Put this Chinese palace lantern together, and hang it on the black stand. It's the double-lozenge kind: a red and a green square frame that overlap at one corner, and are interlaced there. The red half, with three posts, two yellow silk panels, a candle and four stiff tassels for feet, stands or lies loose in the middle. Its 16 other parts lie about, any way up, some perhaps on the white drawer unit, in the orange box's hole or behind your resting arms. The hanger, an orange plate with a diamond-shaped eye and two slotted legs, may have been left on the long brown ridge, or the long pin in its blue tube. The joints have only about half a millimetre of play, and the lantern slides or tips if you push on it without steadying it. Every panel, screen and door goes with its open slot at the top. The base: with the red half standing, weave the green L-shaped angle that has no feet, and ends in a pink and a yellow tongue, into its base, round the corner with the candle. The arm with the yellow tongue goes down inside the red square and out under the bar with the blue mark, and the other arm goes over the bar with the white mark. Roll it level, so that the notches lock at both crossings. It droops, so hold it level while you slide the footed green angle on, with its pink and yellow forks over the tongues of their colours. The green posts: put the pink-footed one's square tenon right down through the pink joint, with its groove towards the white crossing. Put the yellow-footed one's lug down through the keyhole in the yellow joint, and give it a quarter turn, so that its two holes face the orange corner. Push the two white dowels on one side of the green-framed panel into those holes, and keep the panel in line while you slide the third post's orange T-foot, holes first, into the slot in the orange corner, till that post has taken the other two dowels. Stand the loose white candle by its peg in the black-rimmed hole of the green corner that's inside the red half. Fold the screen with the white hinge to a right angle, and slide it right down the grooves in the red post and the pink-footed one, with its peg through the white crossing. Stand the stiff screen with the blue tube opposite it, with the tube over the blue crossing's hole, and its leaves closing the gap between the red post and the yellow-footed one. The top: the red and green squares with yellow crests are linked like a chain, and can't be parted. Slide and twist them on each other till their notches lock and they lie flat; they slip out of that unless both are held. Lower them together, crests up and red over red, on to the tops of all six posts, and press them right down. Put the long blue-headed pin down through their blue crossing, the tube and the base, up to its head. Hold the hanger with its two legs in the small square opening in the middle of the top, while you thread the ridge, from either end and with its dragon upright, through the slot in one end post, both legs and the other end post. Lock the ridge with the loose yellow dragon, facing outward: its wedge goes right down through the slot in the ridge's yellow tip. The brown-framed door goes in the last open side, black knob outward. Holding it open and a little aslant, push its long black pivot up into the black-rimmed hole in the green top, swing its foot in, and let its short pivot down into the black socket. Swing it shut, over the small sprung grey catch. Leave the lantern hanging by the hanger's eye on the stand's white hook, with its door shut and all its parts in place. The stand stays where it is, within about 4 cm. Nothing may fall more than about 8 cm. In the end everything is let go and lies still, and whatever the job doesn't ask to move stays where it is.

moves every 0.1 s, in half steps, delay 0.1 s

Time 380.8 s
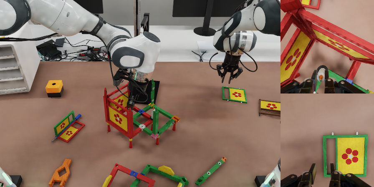C536 R618688530500600501597501476028e611557430 L489675455474597504523502597014e405554412

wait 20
L502498502
hold
hold
hold
hold
hold
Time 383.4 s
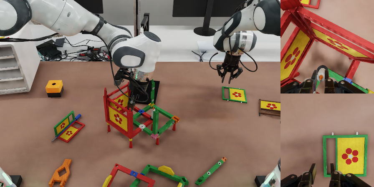C536 R618688530500600501597501476028e611557430 L489675455474597504523503597014e406555413

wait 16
L500502500
L500504500
L500506500
L500508500
L500508500
L502508502e510500490
L502508502e512500488
L502508502
L504506500
L504504500
